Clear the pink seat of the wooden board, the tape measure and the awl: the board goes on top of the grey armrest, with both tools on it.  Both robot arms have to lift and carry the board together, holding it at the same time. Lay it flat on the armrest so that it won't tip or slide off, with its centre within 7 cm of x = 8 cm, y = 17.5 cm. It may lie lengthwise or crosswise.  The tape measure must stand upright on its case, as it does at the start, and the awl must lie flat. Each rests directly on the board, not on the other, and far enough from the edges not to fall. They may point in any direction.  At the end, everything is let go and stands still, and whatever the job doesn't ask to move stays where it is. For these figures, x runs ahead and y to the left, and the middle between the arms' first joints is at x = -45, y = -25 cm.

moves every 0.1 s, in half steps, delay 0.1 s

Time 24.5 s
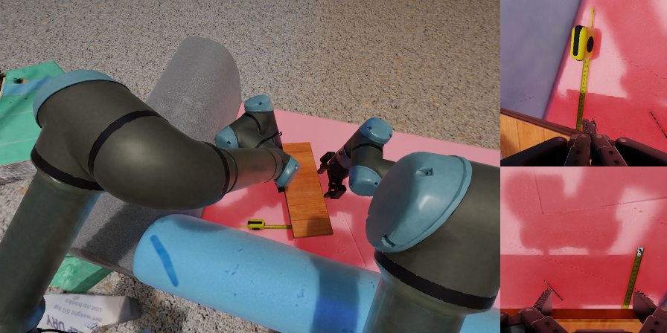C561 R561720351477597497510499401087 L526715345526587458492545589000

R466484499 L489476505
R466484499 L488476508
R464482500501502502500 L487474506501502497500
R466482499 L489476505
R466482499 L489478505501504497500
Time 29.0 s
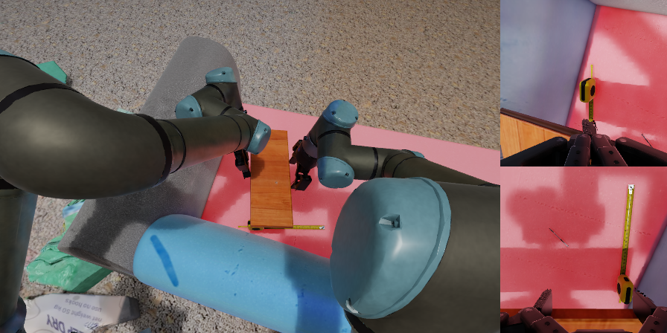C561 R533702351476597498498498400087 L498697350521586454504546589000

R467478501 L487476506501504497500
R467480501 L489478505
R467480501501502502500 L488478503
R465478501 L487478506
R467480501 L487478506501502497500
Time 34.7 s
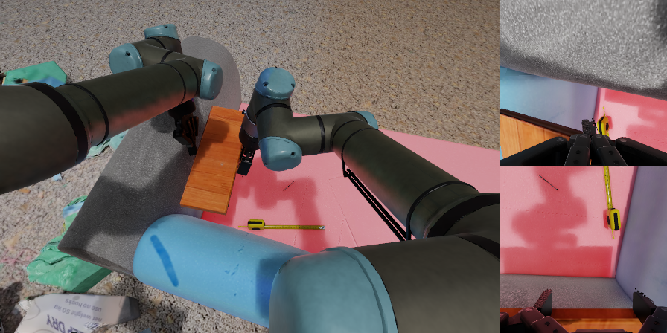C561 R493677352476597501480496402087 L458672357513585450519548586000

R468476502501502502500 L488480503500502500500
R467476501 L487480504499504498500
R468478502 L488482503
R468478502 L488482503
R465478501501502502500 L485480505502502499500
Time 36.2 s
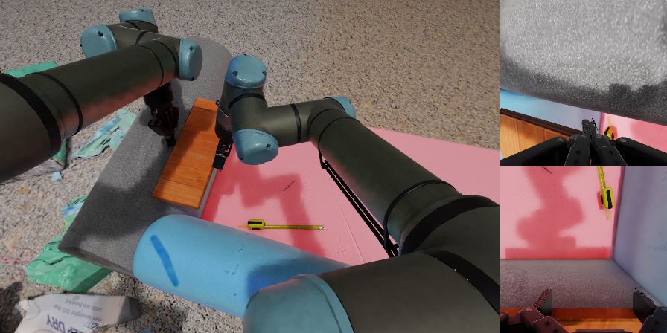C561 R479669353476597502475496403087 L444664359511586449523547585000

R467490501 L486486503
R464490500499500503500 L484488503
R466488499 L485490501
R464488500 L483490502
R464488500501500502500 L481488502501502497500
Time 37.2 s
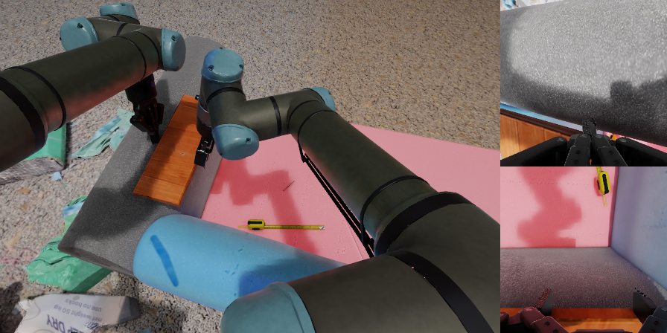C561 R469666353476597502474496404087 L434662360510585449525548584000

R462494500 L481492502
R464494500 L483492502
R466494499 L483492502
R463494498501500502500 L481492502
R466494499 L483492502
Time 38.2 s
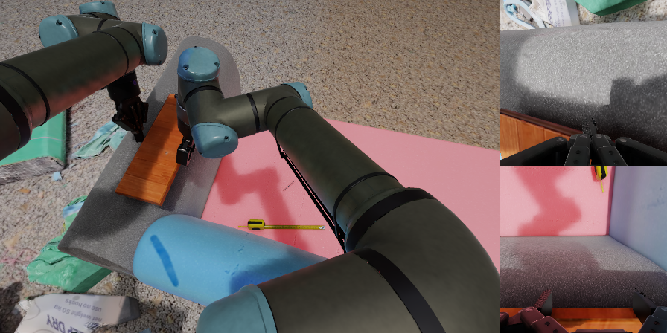C561 R458665354476597502473496404087 L424661360510585449525548584000

R464496500 L483496502
R466496499 L483494502
R463496498 L480498501
R466494499 L482498500
R466496499 L483498502
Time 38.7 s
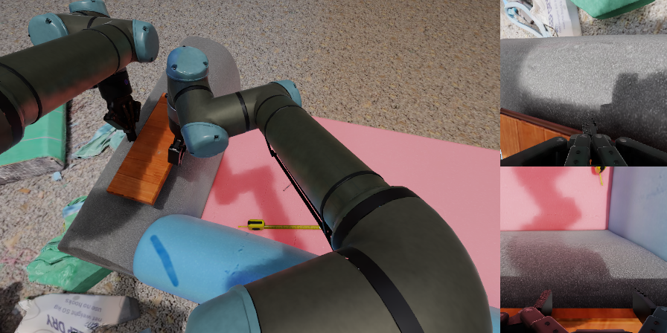C561 R453665354476597502473496404087 L418660361510585449525547584000

R464496500 L480498501
R466496499 L483498502
R466496499 L482498500
R463496498 L482498500
R466496499 L482498500
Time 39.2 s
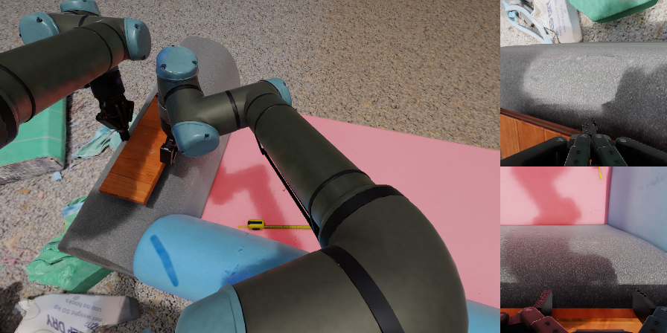C561 R449665354476597502473496404087 L414660361510585449525547584000

R466496499 L485500501
R464496500 L482500500
R466496499 L482500500
R468494498 L485498501
R468494498 L485498501
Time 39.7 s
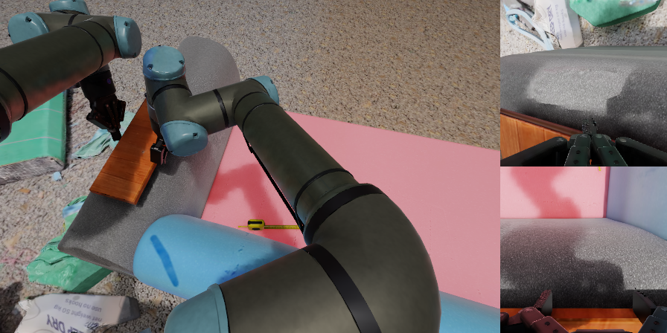C561 R443665355476597502473496404087 L408660361510586449525547584000

R466494499 L483498502
R468498498 L485502501
R470498499 L487504500
R470500497 L487504500
R474498497 L491502500
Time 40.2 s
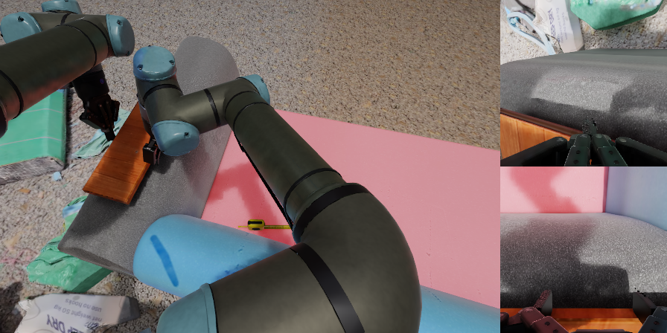C561 R438665355476597502473496404087 L404661362510585449525547584000

R477502498 L496506500
R481504498 L497508499
R483506497 L500510500
R483504497 L500510500
R483504497 L500510500
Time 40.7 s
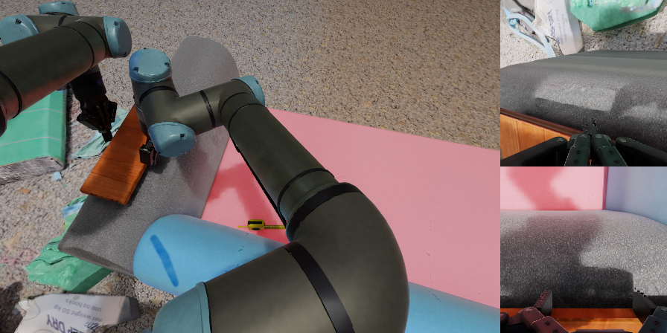C561 R436667355477597502473496404087 L401662362510585449525547584000

R483504497 L500508500
R485500496 L502506499
R485500496 L504506498
R488500497 L504508498
R488502497 L504508498
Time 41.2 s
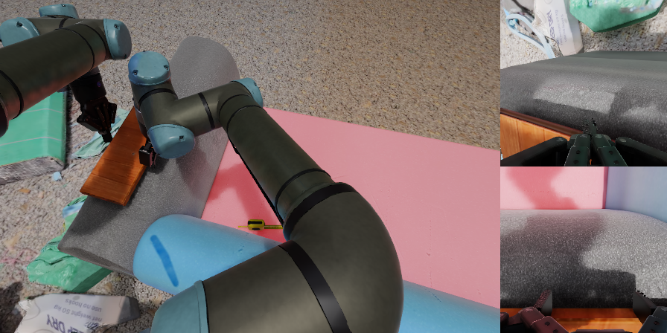C561 R435669355477597502473496404087 L400664362510585449525547584000

R488502497 L504506498
R488502497 L505506497
R488502497 L505506497
R489502496 L505506497
R489502496 L505506497
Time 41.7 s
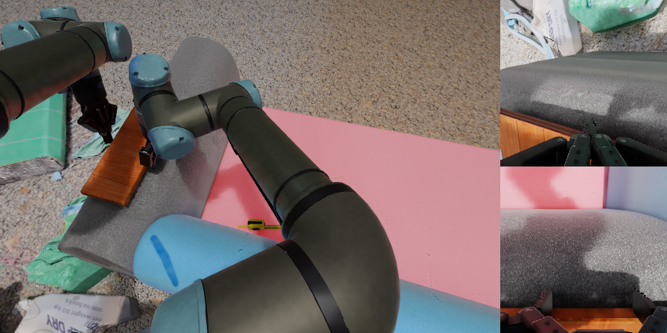C561 R435670355477597502473496404087 L400665362510586449525547585000

R489502496 L505506497
R489502496 L505508497
R488502497 L505508497
R488502497 L505508497
R488500497 L505504497
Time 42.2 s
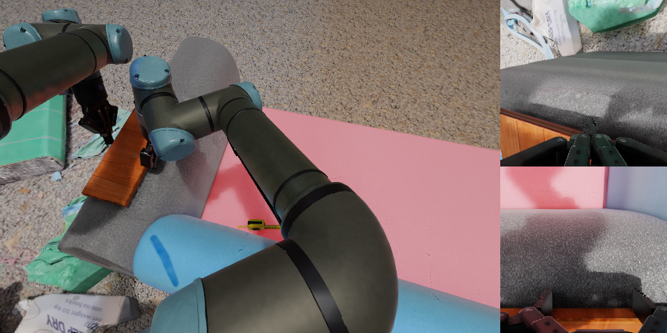C561 R435671355477597502473496404087 L400666362510586449525547585000

R488496497 L506502499
R489496496 L506500499
R489496496 L506500499
R488494497 L506500499
R488494497 L506500499
R489494496 L506500499
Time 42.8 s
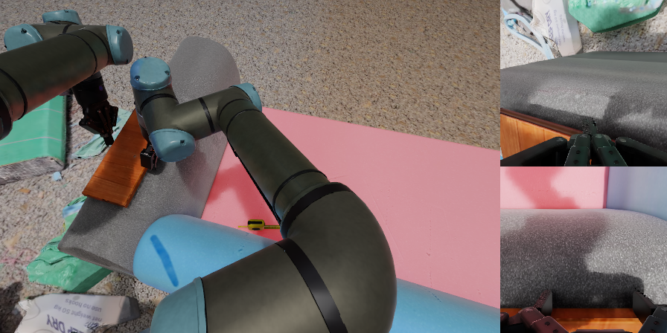C561 R435672355477597502473496404087 L400667362510586449525547584000

R489494496 L506500499
R489494496 L506500499
R488494497 L506500499
R488494497 L506500499
R489494496 L506500499
R489494496 L506500499
R489494496 L506500499
R496498497 L497500499
R505502497 L489502501
R507490497 L489490501
R511474499 L490478503
R507460501 L494466501
R507460501 L493462503
R505458502 L493462503
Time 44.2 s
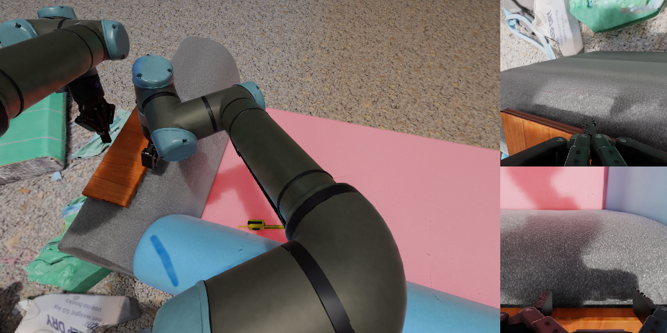C561 R436669354476597502474496404087 L399664362511585449526548584000

R505458502 L493462503
R504458500 L493462503
R504466500 L492468502
R503478501 L495482503
R501488502 L496492500
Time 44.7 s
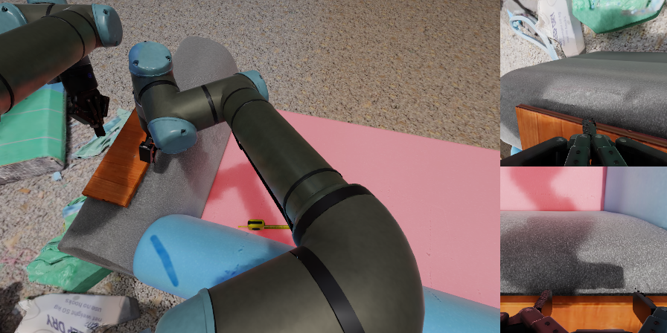C561 R437663354476597502474496404087 L398657363511585449526548584000

R499492503 L498496501
R498492501 L497496499
R500494500 L497496499
L497496499
hold
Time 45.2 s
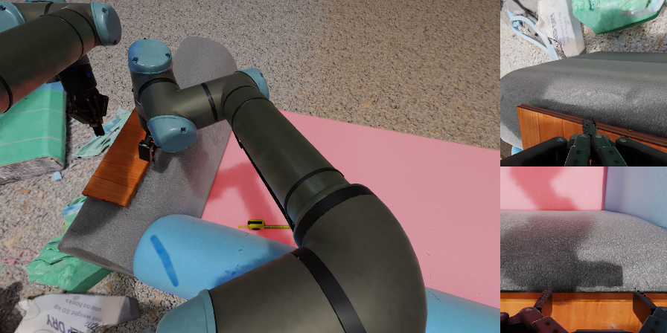C561 R437661355476597502474496404087 L397656363511585449526547584000

hold
L492490502503500496540
L487482504505500493540
L481474507508498489540
L480474510508496489540
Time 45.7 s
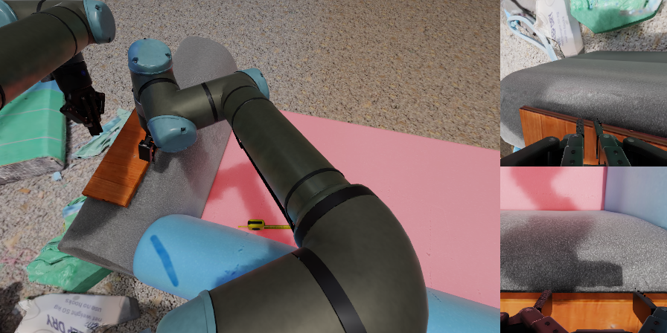C561 R437661355476597502474496404087 L395654363513586450527545585018

L480474510508496489540
L480474510508496489540
L487482506505498493539
L486482507505498491527
L486482507506498490515
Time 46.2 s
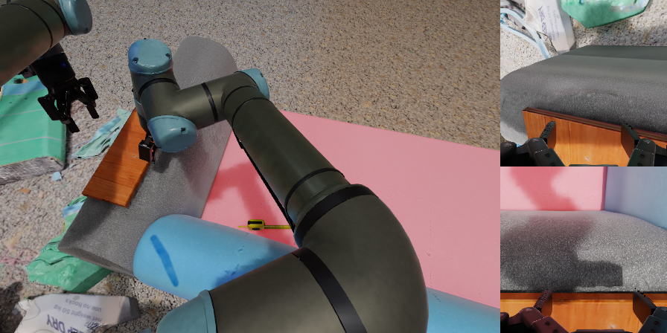C561 R437661355476597502474496404087 L391650365521587455528539588078

L480474510507498488500
L482474509508496489500
L479474508508496489500
L481476507508496489500
L479474508508498489500
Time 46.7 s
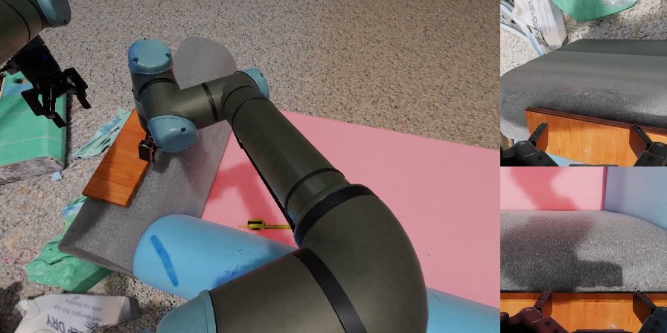C561 R437661355476597502474496404087 L388645366528587460528532590087

L480474510507498488500
L479474508507496488500
L479474508507496488500
L481476507508496489500
L479472508508498489500
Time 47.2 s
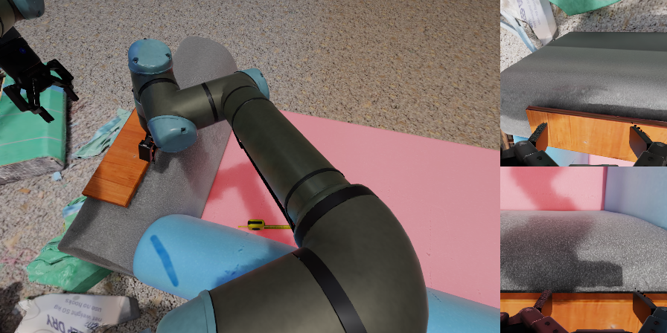C561 R437661355476597502474496404087 L383639368537586467529523593087

L487482506505498493500
L486482507505498493500
L486484507505498491500
L479476508508496489500
L480476510507496488500
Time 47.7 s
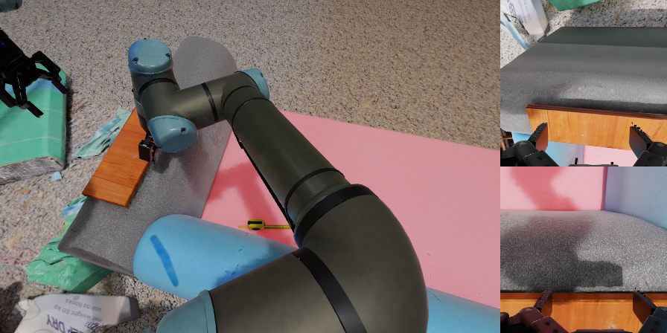C561 R437661355476597502474496404087 L379634369544585472528517594087

L481478507507496488500
L480474510507498488500
L481478507508498489500
L479478508508496489500
L479478508508496489500
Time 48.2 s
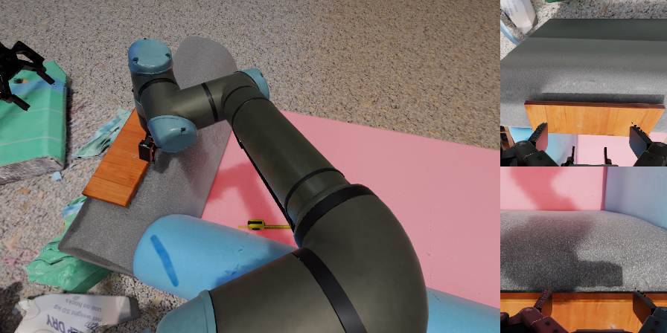C561 R437661355476597502474496404087 L374629371552583478527508596087

L478474509507496488500
L479476508505498488500
L479478508505498488500
L487488506504498494500
L495498503
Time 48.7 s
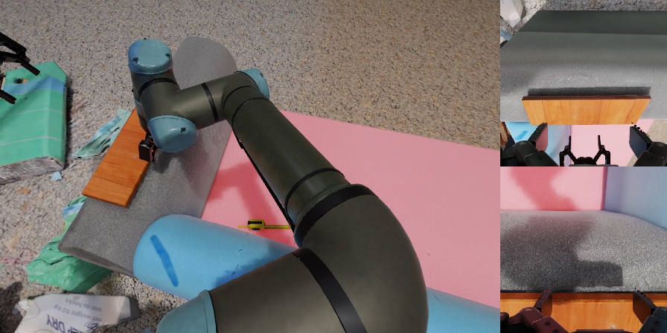C561 R437661355476597502474496404087 L370623372559579484525501597087

L501504502
hold
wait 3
R519526502499498498500
R570590502497494493500
R641678494492486484500
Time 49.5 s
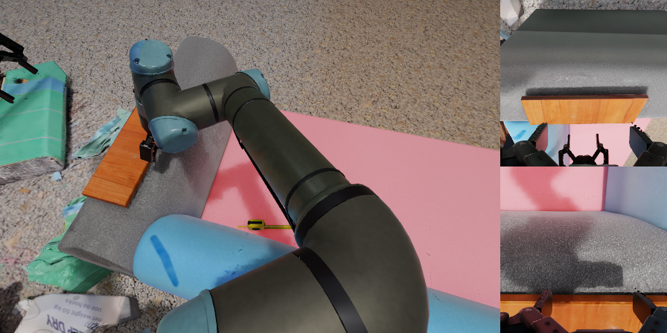C561 R439663355476597502475496403087 L369623372560579485525500597087

R709754467486480476500
R650682469489484483500
R664686440488482484500
R678690409484478486500
R663670414484482486500
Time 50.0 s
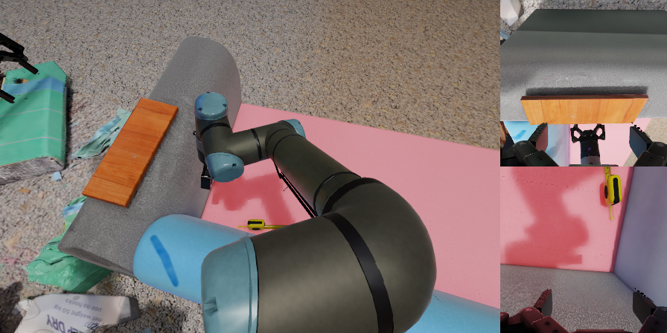C561 R469698350487599495485493401087 L369623373560579484525500597087

R637638407484484490500
R613612407485484492500
R617614398483484493500
R552550452491492495500
R513516485
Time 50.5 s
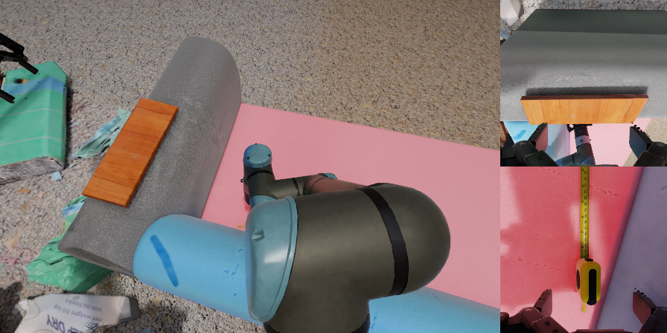C561 R505734327499598480498480402087 L369623373560579484525500597087

R500504496
R500506496
R501506497
R501504497
hold
hold
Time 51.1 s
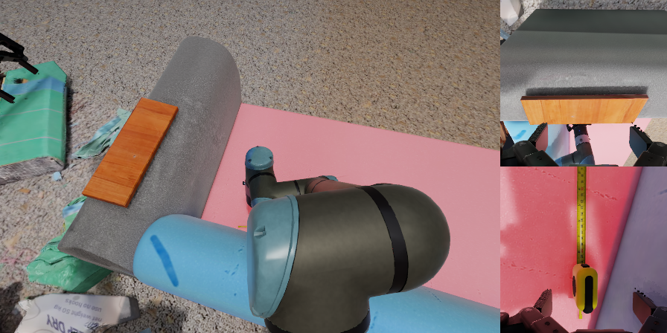C561 R506735326500598479499479402087 L369623373560579484525500597087

hold
R496512497500500500462
R492522497500500500462
R489528496501500502464
R493524499501502502481
R497520499
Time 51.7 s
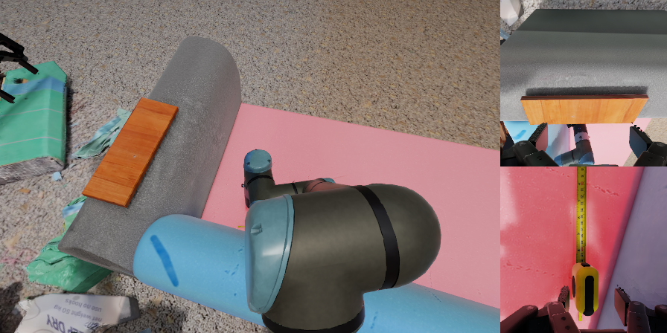C561 R505738325499598479499479402051 L369623373560579484525500597087

R499520498
R499518503
R499518503
R499514503
R498512501
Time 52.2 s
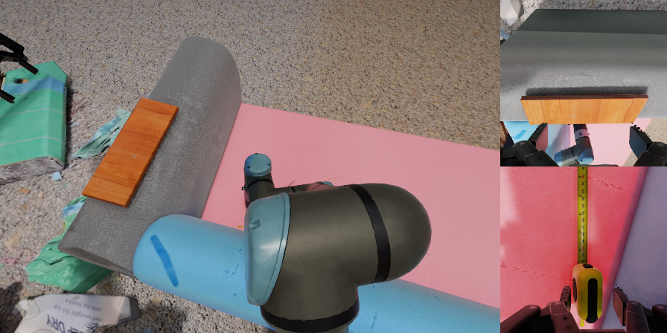C561 R504743325499598479498479402049 L369623373560579484525500597087

R498512501
R498512501
R498510501
R498508501
R498508501
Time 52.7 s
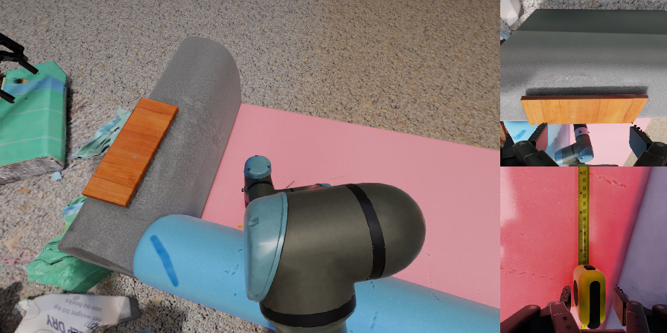C561 R504745325499598479498479402049 L369623373560579484525500597087

R499508503
R499506503
R499506503
R498504501
R498506501
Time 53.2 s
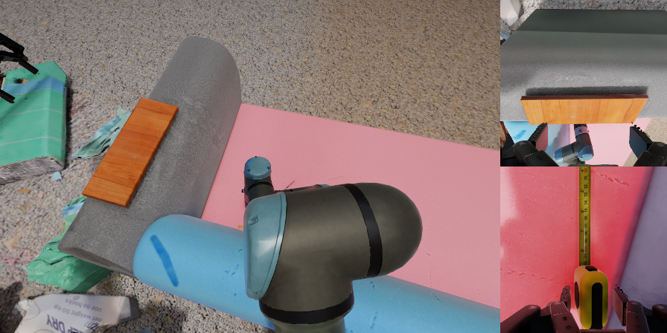C561 R504747325499598479498479402049 L369623373560579484525500597087

R498504501
R498506501
R499506503
R499506503
R499506503
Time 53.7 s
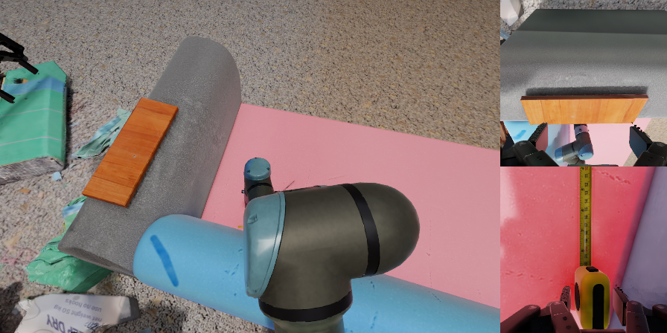C561 R504748325499598479498479402049 L369623373560579484525500597087

R498504501
R498504501
hold
hold
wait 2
R499500503500500500460
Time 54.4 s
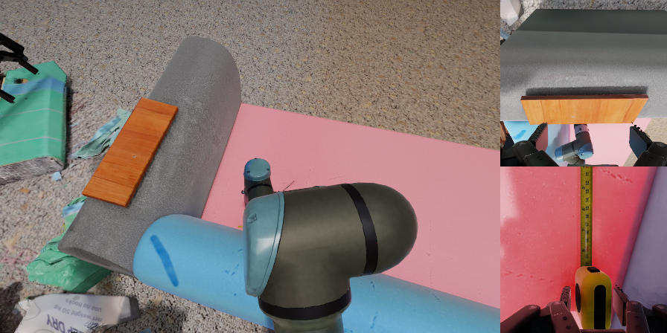C561 R504749325499598479498479402049 L369623373560579484525500597087

R500500500500500500460
R500500500500500500460
R501500497500500500468
R501500497499500498468
R501500497499500498468
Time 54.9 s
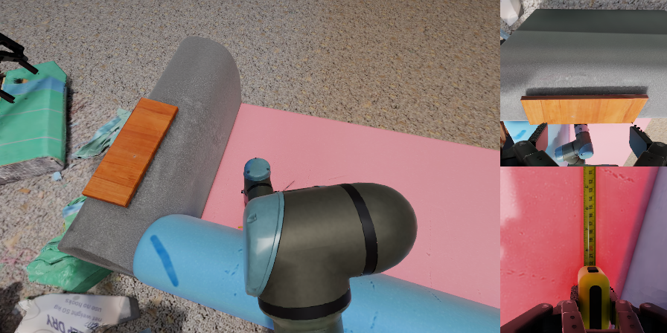C561 R504749326499598480498480402031 L369623373560579484525500597087

hold
hold
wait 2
R501488497
R499476498
R500466500
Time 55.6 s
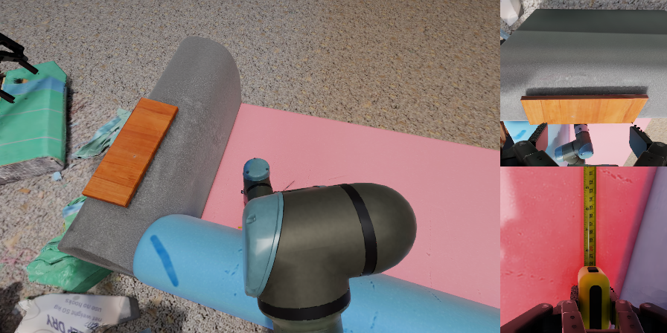C561 R504748325499598479498479402031 L369623373560579484525500597087

R498466505
R500478504
R500488504
R500494504
R500494504
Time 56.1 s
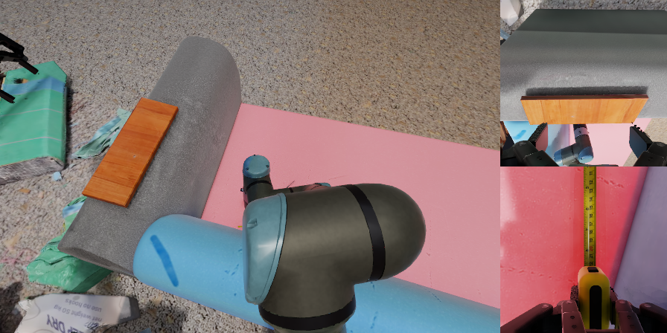C561 R504744325500598479498479402031 L369623373560579484525500597087

R502496504
hold
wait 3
R492488506501496502490
R471456523501488502490
R440408542504476503490
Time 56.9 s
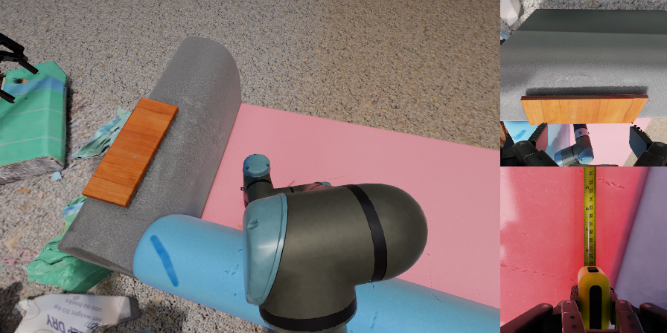C561 R503742326499598479499479402031 L369623373560579484525500597087

R409356560504466505490
R387312560505456506490
R371278550506450508490
R363254529508448507490
R367248505506448508490
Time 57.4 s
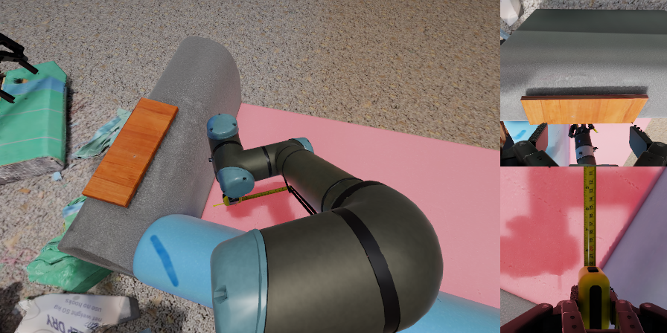C561 R484711336501598482525482405031 L369623373560579484525500597087

R378254486505452506490
R398282469504458505490
R423326466504468505490
R453390472504478503490
R478450486501490502490
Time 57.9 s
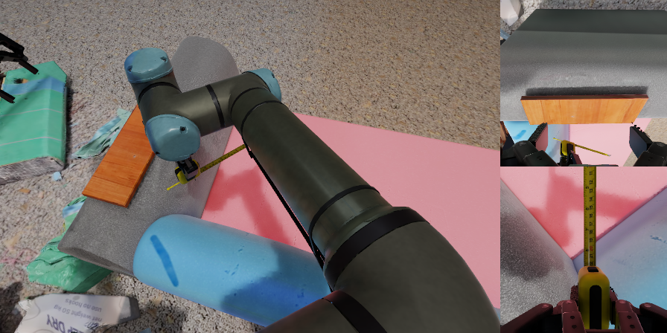C561 R459660333502599487557488419031 L369623373560579484525500597087

R493486495
hold
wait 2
R489500505500496500490
R461500517501484502490
R419498530504468505490
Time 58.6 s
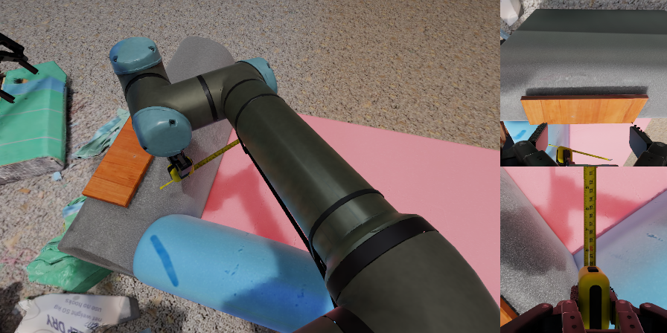C561 R456653332502599488562489422031 L369623373560579484525500597087

R380500536505452506490
R355502535506444508490
R343506525506438508490
R348510512505440506490
R361512498505444506490
